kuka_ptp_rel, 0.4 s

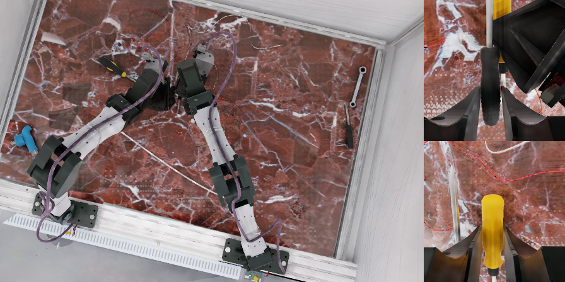R joints 34 140 112 -26 1 39, 476 40 23, 48 31 -82, 0 -93 -36, 20. L joints -26 115 74 -12 5 -32, 417 70 49, 51 -34 -79, -2 -92 38, 19. Camera 194 -120 1401, 9 2 -100, 23 -97 0

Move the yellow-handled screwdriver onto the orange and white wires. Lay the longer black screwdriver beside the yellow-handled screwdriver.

R: GRIP(0.0)
L: PTP_REL {A1 -0.04, A2 0.09, A3 0.29, A4 -0.30, A5 -0.23, A6 -0.05}
L: GRIP(0.0)
